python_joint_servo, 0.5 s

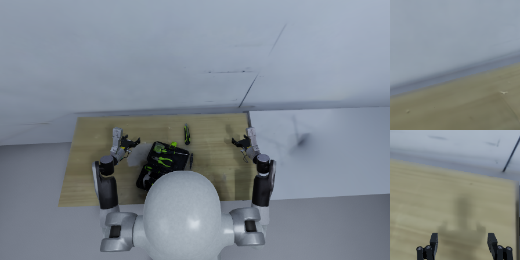R joints -8 22 21 -117 5 55 36, 458 -327 138, 78 22 -58, 26 -97 -2, 69. L joints 5 24 -18 -116 -6 56 -36, 469 317 150, 79 -23 -57, -28 -96 -1, 69. Camera 45 -29 1193, 41 -3 -91, -3 -100 1
right.servo_j([-0.138, 0.391, 0.362, -2.037, 0.086, 0.968, 0.635])
right.gripper.move(0.069)
left.servo_j([0.094, 0.419, -0.311, -2.023, -0.097, 0.979, -0.623])
left.gripper.move(0.069)

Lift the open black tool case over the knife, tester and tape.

right.servo_j([-0.179, 0.451, 0.286, -2.106, 0.084, 0.975, 0.697])
right.gripper.move(0.038)
left.servo_j([0.030, 0.542, -0.256, -2.013, -0.120, 1.149, -0.713])
left.gripper.move(0.040)
